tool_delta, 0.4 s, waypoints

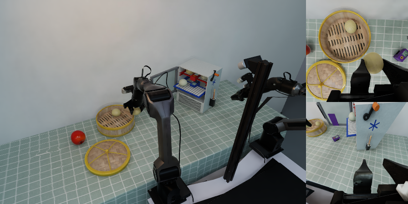R 446 639 969, -50 66 56, 74 0 67, 52. L -94 711 930, -17 94 30, 89 2 46, 49. Camera 841, 0 58 82, 100 0 0

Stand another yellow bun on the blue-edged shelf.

R500500500500500500501 L523665443481512540498
